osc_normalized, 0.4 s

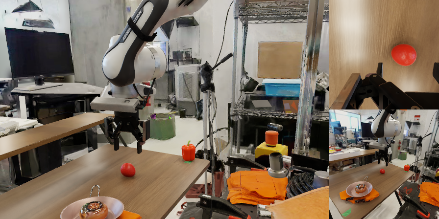R 657 -41 85, 0 -1 -100, 99 11 0, 76. Camera 160 694 398, 44 -87 -20, -89 -45 0

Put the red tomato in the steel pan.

[0.003, -0.006, -0.026, 0.002, -0.002, 0.006, -0.71]
